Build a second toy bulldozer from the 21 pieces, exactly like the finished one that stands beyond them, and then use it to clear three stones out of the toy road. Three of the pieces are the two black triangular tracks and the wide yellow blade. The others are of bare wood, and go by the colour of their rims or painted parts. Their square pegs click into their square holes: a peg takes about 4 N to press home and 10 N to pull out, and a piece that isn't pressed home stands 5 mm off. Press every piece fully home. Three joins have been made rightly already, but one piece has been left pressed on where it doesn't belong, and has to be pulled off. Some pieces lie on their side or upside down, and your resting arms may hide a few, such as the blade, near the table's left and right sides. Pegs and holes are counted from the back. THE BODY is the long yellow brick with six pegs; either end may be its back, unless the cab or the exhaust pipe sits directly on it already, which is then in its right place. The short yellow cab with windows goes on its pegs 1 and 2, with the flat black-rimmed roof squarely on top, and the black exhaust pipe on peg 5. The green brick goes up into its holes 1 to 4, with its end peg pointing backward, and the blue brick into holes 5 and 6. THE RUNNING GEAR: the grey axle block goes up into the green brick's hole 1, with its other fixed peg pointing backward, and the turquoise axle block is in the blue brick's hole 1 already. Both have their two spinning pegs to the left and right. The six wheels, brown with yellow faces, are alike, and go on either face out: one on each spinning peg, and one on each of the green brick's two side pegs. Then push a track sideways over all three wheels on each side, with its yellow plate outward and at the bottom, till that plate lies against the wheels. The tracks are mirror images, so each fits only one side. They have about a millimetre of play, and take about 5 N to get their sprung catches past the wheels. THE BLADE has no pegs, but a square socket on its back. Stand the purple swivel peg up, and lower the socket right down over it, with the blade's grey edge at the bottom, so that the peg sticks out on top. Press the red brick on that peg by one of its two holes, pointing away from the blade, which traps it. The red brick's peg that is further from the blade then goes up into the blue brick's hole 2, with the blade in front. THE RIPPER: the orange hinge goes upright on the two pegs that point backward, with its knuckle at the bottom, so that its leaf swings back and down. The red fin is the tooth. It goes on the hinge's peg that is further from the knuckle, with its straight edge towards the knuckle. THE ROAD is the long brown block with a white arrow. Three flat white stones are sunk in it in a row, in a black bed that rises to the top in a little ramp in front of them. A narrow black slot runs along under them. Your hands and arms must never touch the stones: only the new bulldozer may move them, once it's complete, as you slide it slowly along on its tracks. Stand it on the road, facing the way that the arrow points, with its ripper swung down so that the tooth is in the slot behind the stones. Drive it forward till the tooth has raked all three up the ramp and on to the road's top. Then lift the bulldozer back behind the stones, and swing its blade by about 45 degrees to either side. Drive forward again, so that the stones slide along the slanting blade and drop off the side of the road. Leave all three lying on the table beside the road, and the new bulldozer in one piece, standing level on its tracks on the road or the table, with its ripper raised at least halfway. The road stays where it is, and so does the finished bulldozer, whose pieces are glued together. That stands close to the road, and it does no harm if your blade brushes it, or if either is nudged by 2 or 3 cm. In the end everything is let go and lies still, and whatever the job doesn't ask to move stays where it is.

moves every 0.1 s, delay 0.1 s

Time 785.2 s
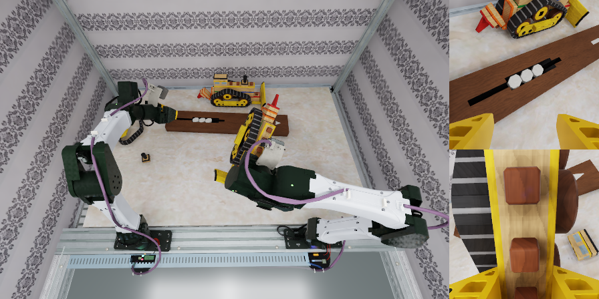C560 R521644328493554584592537484031 L443669393560560553578471444047

R503499502 L439521506501484510500
R503499502 L440521503500484510500
R503499501 L439521501500484509500
R503499501 L438520500500484509500
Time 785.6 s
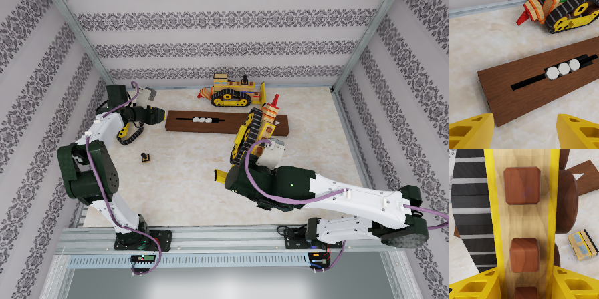C560 R521644328493554584592537484031 L427674395546564562587479456047

R503499501 L438520498500484509500
R503499501 L438519496499484510500
R503499502 L439519493499484510500
R503499501 L439518492499484510500
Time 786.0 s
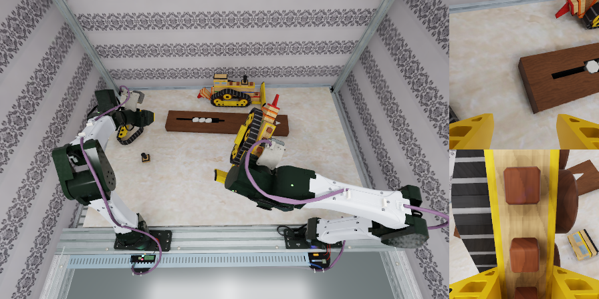C560 R521644328493554584591537484031 L412678395534566567593485467047

R502499501 L439519489498483509500
R502499501 L438519487498483509500
R502500501 L439518486498483509500
L441519486498484509500
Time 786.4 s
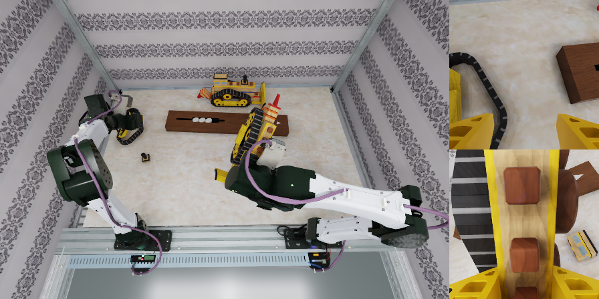C560 R521644329494553584591537483031 L398682393520568570598491480047

L445519487498485509500
L451518487498487508500
L457516487498488507500
L467512488498490506500
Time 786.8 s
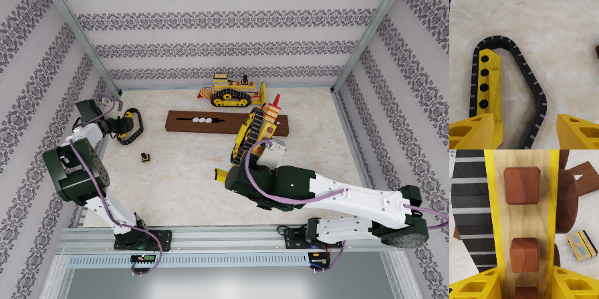C560 R522644329494553585591537483031 L388685392511570571599496489047

L475512494499493505500
L480513498499494503500
L482515499498495503500
L483513499498495502500
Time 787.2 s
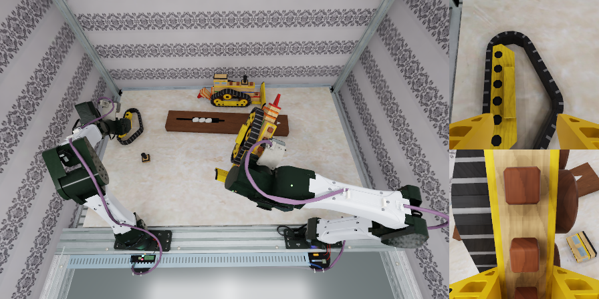C560 R522644329494553585591537483031 L385689392507571570600498492047

L484508501499495503500
L485504503501495503500
L484502504501495503500
L484501504501495503500
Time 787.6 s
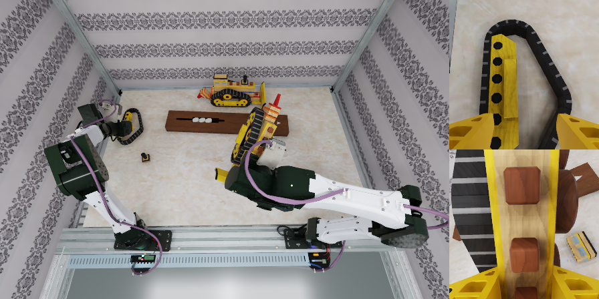C560 R522644329494553585591537483031 L384693393506572569600498493047

L485499503501495503500
L485496502502495503500
L486494501502495503500
L486494501502495503500
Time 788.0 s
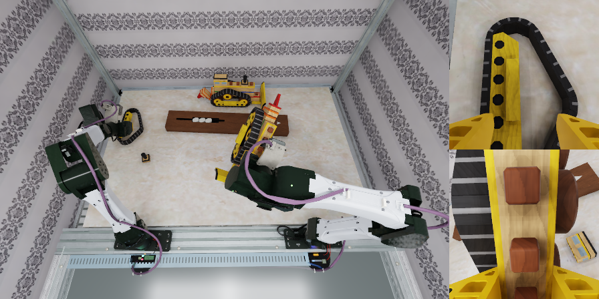C560 R522644329494553585591537483031 L383694393506572570600499493047

L487495500501495502500
L487495499501496502500
L488496499501496502500
L488496499501496502500
L488496499501496502500
L488496499500496502500
L488496499500496502500
L488496499500496502500
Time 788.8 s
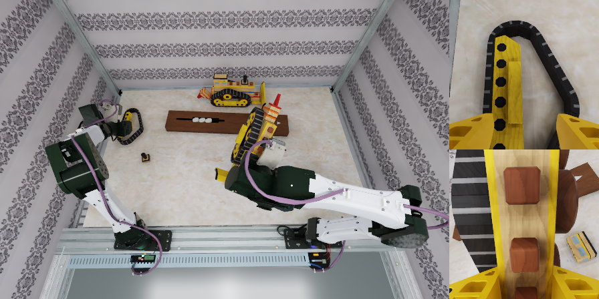C560 R522644329494553585591537483031 L383694394505571570600499493047

L489496499500496501500
L489496499500496501500
L489496498500496501500
L489497498500496501500
L490497498500496501500
L490497498500496501500
L490497498500496501500
L490497498500496501500
L490497498500496501500
L491497498500497501500
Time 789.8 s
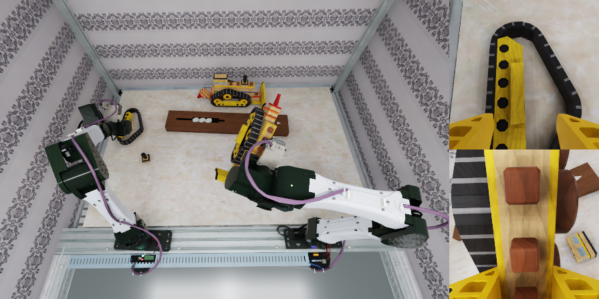C560 R522644329494553585591537483031 L382693394504571570600500494047

L494497499
L495497499
L495497499
L496497500
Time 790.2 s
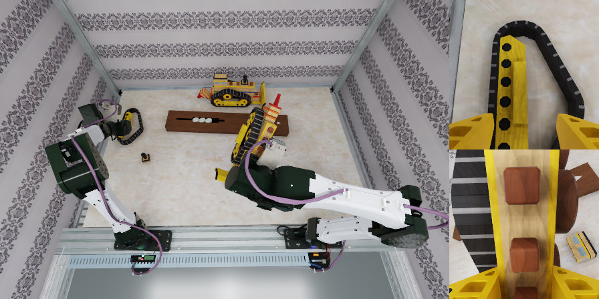C560 R522644329494553585591537483031 L382694394503572570600501495047

L497503507501498500500
L499510514501497500500
L500510514501497500500
L500514514
L502512514
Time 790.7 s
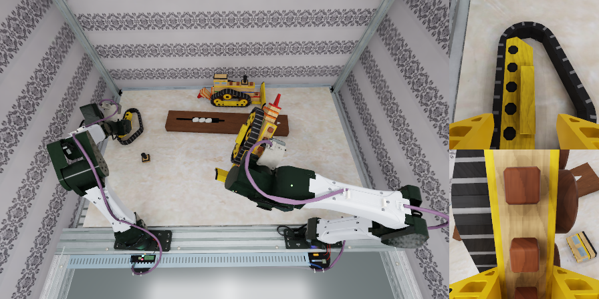C560 R522644329494553585591537483031 L381697396501572570600500498047

L501509516
L501509514
L502508512
L502507510
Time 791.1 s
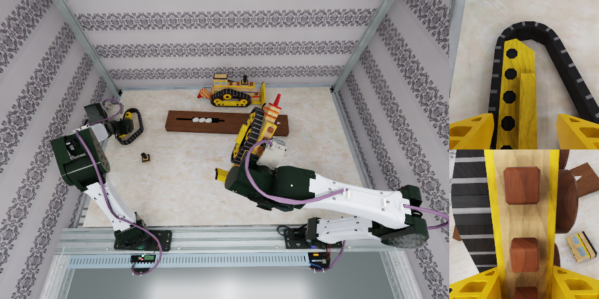C560 R522644329494553585591537483031 L380700400500572570600501499047

L502507510
L502506509
L502504507
L502503505
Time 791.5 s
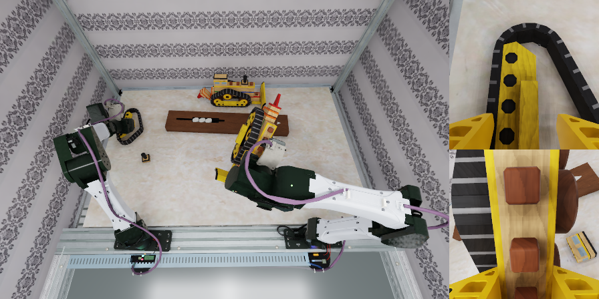C560 R522644329494553585591537483031 L380701402500571570600501499047

L501501502
L500499500
L500500500
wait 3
L501500500500501500460
L501500500500501500460
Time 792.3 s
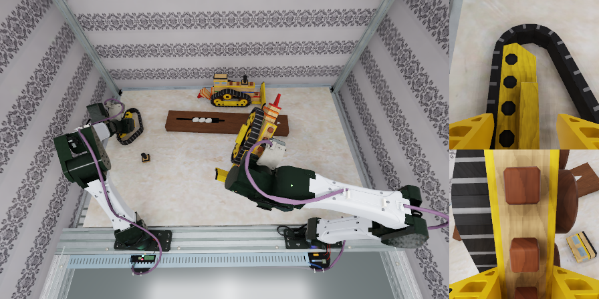C560 R522644329494553585591537483031 L380701402500571570600501499037

L501500500500501500473
L501501500500501500487
L501501500500501500487
L501501500500501500487
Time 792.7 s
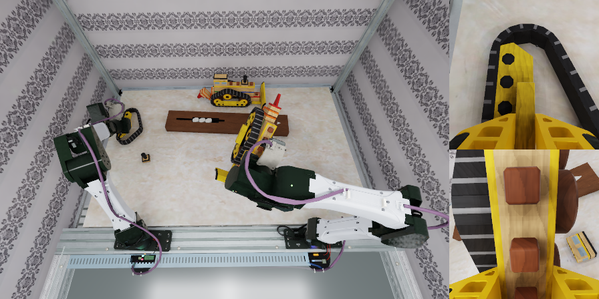C560 R522644329494553585591537483031 L380701402500571570600501499014

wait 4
R500502501498498496490
R501504502497496493490
R501508503494492488490
R502511504491489484490
R500514503488486481490
R499515502487483480490
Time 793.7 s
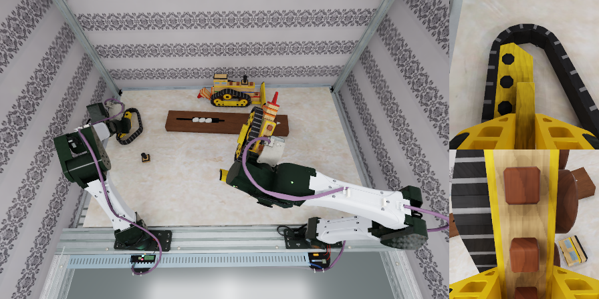C560 R524646331497556583596525486031 L380701402500571570600501499014

R497515501486481480490
R495515501485480481490
R494514500485479482490
R492513499485478483490
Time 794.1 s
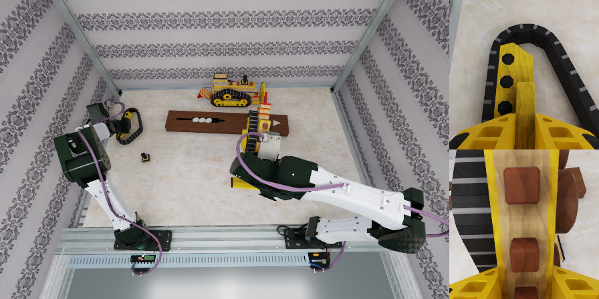C560 R527650332500565576600504497031 L380701402500571570600501498014

R490512499485477485490
R488511499485476486490
R487510500485476487490
R486509499484475488490
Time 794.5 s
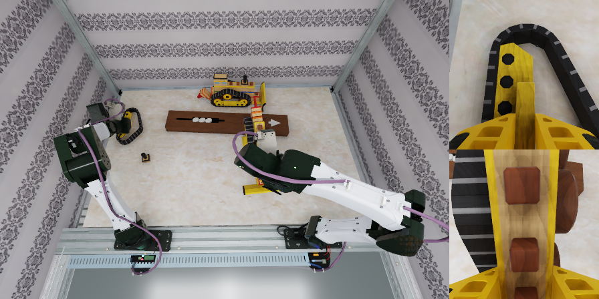C560 R530653333500573568598488513031 L381701402501571570600501498014

R485509499484474490490 L500493500
R485509499484473491490 L501486500
R484509498484472492490 L503471500
R482508497484471493490 L505457501
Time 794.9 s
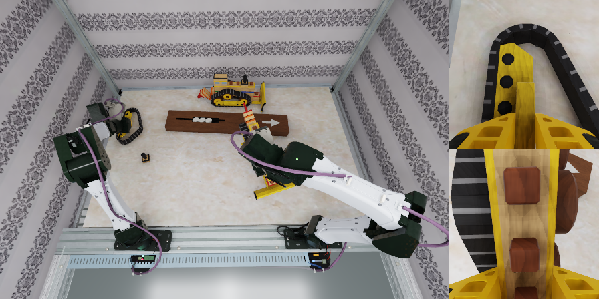C560 R532656334500580559592477532031 L381701402501572570600500498014

R481507497485472496490 L518453504500502496490
R480506496486473498490 L531452506500504494490
R480505496487475500490 L541453507501505492490
R479503496488475501490 L548456505500505490490
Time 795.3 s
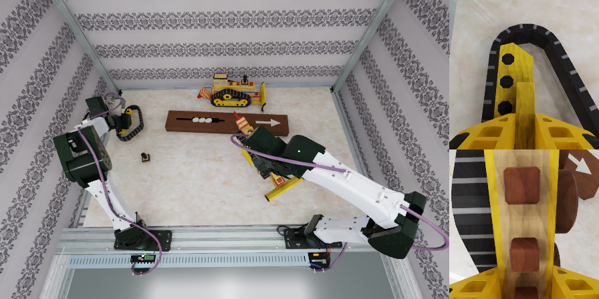C560 R533658335498586551581472551031 L386695405507573568600497494014

R478503497488476503490 L548458503500505489490
R478502497489476504490 L545459502499504488490
R477501496489476504490 L545459500499503488490
R476501496489475505490 L546458499499503488490
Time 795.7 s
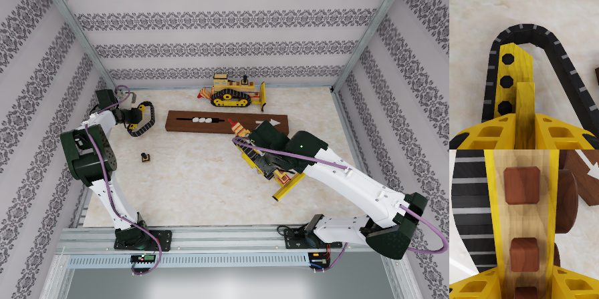C560 R534659335495589545571471565031 L400691408519574564598487487014

R476500496488475506490 L546460497498503488490
R476500496489475507490 L548458495498504488490
R476499495489475508490 L547457494498504488490
R474498495489475509490 L546457493498503489490
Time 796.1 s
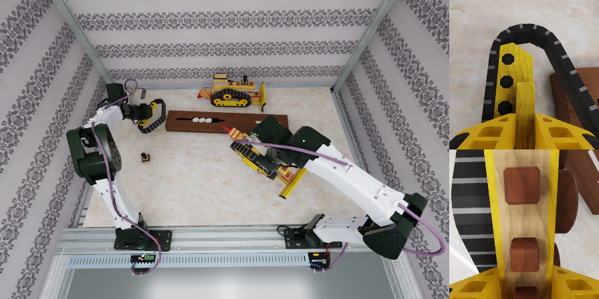C560 R535660336491592539559473576031 L414688409530574560595476482014

R474497495489474510490 L546457490497503489490
R473497495490474510490 L547457488496503489490
R473497495490474511490 L545456487496503489490
R473496494491473512490 L545455485496503489490
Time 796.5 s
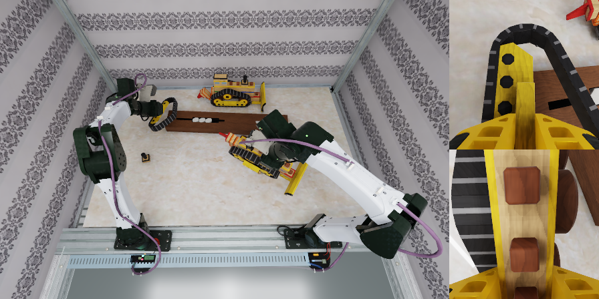C560 R536660336488593534547475585031 L426685409539574555592468478014

R473495494491473513490 L546456482495504488490
R472494494491474514490 L544457481495503489490
R471492494492473515490 L545456479494504489490
R470491494492473516490 L545455477494504489490
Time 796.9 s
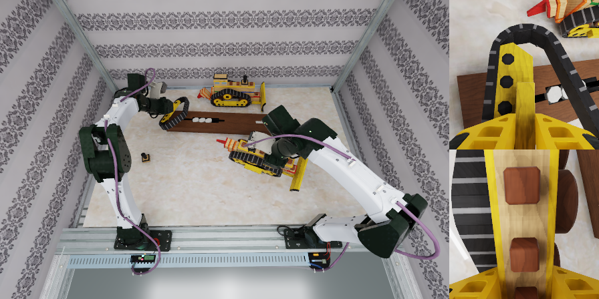C560 R537660337484594529532477592031 L440681407548574548588459475014

R471491494492473516490 L543455476493503489490
R471490494493473517490 L542456473493503490490
R470490493493473518490 L542456470492503490490
R470489493493473519490 L540456470492504490490
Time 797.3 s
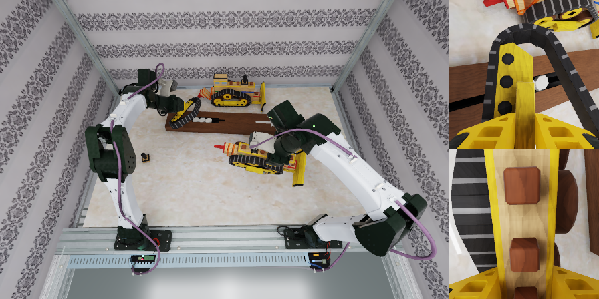C560 R537660338478594525517479596031 L453676403556573539583450474014

R469487493494473520490 L540455468492504490490
R469486493495473521490 L539454467491504490490
R469485493495473521490 L537457465491503491490
R468484493496473522490 L537456463490504491490
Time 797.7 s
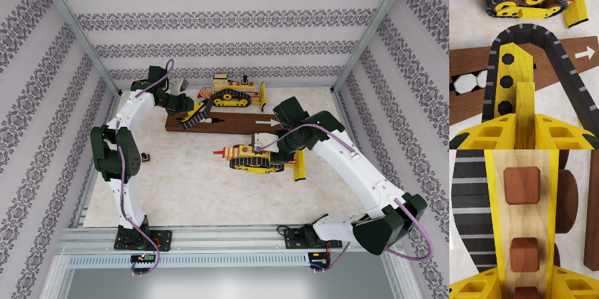C560 R538659339472594520500479598031 L468671397565571529576441474014

R468483494496473523490 L536457461489504491490
R468482493497474524490 L534456461490504492490
R468481493497474525490 L533457459489504492490
R468479493498474525490 L533458456488504492490
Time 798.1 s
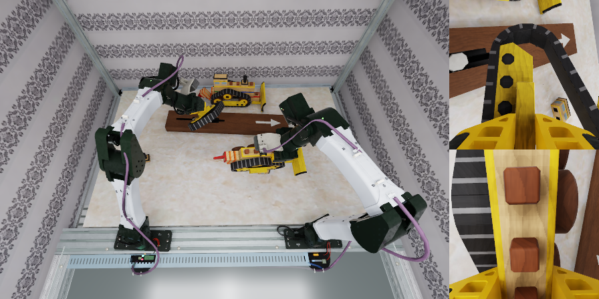C560 R539658340465592517485476596031 L479666390570569519571434475014

R468478493498474526490 L531458455488504493490
R468477494499474526490 L529457454487504493490
R468476494500474527490 L528456452487504493490
R468476493500475527490 L526457452487504493490
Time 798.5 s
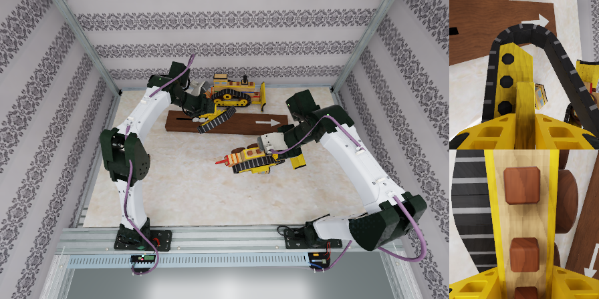C560 R539656341459590516474472592031 L489661383574567509567429478014

R468475493500476528490 L524458450486504494490
R468474493500477528490 L523457448486504495490
R468474493500478528490 L521456449487504495490
R467475492498481526490 L512463458490502496490
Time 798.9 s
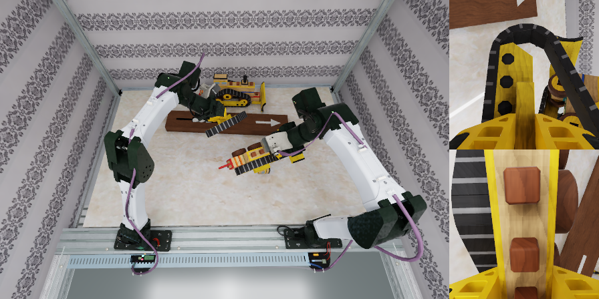C560 R540655342453587514462465586031 L500656372577564496563424482014

R467475492497483526490 L508467461491501497490
R467475492496485526490 L506469463492500497490
R468475492496486526490 L506471463493500497490
R469476492496486526490 L506473463493501498490
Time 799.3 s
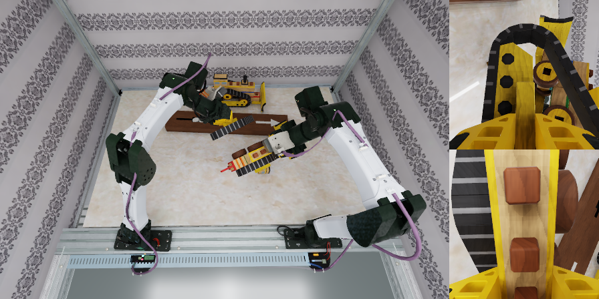C560 R540654343450585513457462582031 L504653366578563492561422486014

R468476492495487525490 L504477468494501498490
R468477491494488525490 L501482473495500499490
R468477491494489524490 L499485474496499499490
R468477491493490524490 L499486475497499499490
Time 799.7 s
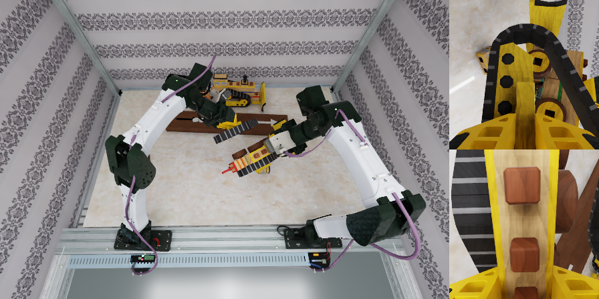C560 R540654343448585513454460579031 L506652362577562488561422488014

R469478491493491524490 L501484477
R469478491493491524490 L502482480
R469478491493491524490 L500482483
R469478491493491524490 L498482486
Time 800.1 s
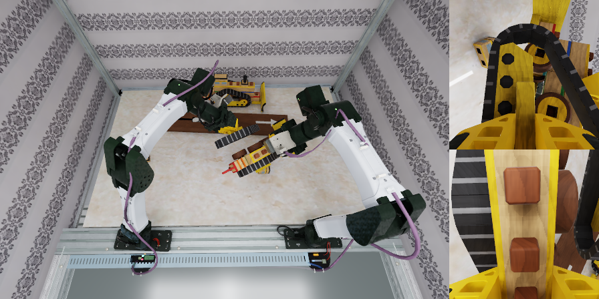C560 R540654343448585513454460579031 L508654358577562487561422490014

R469478491493491524490 L497481488
R469478491493491524490 L497482488
R469478491493491524490 L496482488
R469478490493492524490 L496481488
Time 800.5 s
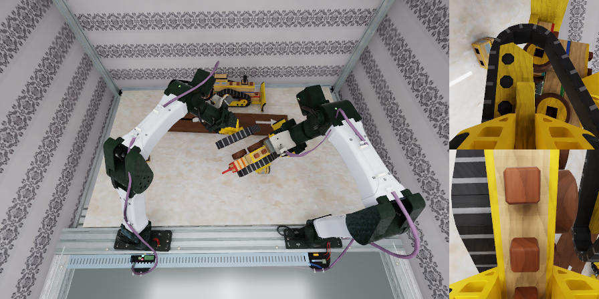C560 R539653344447584512454460579031 L508654359578562487561421490014

R471479489494492523490 L496481487
R474480488494493521490 L496481487
R475481488495494520490 L496481487
R476482488495494519490 L496481487
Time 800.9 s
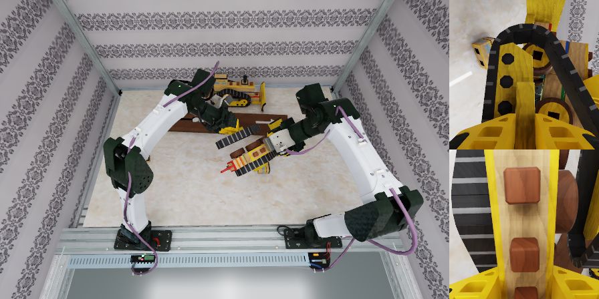C560 R538653344444582510454459579031 L508654359578562487561421490014

R476482488495494519490 L496481487
R476482488495494519490 L496482489
R476482488495494519490 L497487493
R476482488495494519490 L498496496
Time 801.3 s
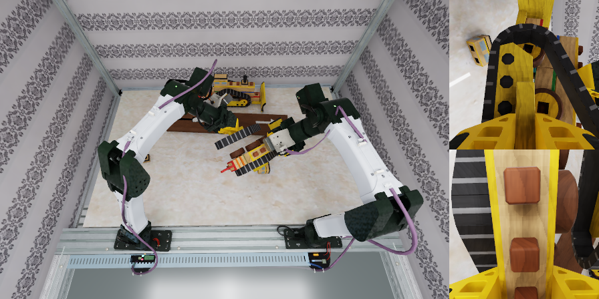C560 R538653344444582510454459579031 L508648356579560489559420488014

R476482488495494519490 L499503498
R476482488495494519490 L499504499
R477483489495494518490 L499504499
R479484489495495517490 L499503499
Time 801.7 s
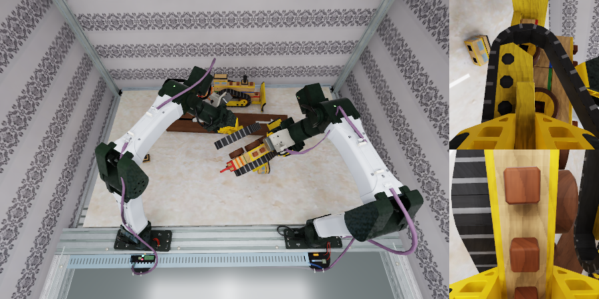C560 R537652343442581509454458579031 L507648356579560489559420488014

R481485490496495515490 L499503499
R482486491496496514490 L499503499
R483487491496496514490 L499503499
R483487492496496514490 L499503499
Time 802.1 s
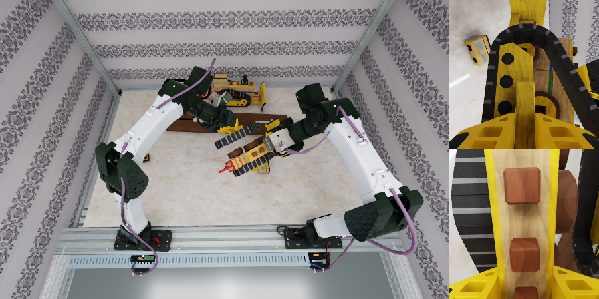C560 R536651343440580508455458578031 L507648356579560489559420488014

R483487492496496514490 L499503499
R483487491496496514490 L499503499
R483487491496496514490 L499503499
R483487492496496513490 L499503499
R483487492496496513490 L499503499
R484487492496496513490 L499503499
R484487492496496513490 L499503499
R484487492496496513490 L499503499
R484487491496496513490 L499502499
